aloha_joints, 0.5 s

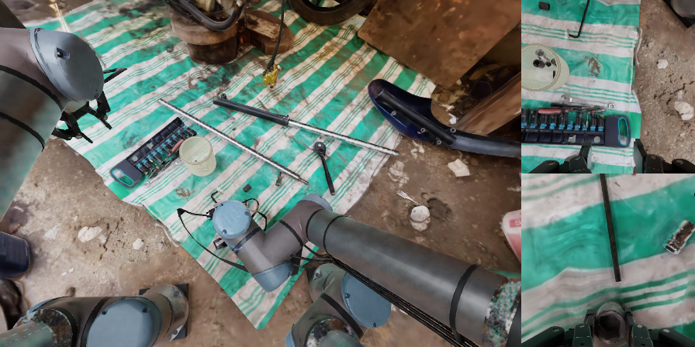R joints 125 -95 145 -141 -90 -167, 186 31 32, 1 0 -100, 39 -92 0, 32. L joints 84 -99 102 -93 -90 -53, 436 350 308, -1 0 -100, -75 66 1, 48. Camera 82 11 766, 41 -11 -91, -11 -99 7
[1.472, -1.722, 1.785, -1.621, -1.577, -0.932, 0.55, 2.178, -1.656, 2.527, -2.455, -1.577, -2.923, 0.36]

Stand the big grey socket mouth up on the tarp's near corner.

[1.472, -1.722, 1.785, -1.621, -1.577, -0.932, 0.55, 2.178, -1.664, 2.523, -2.439, -1.577, -2.923, 0.55]
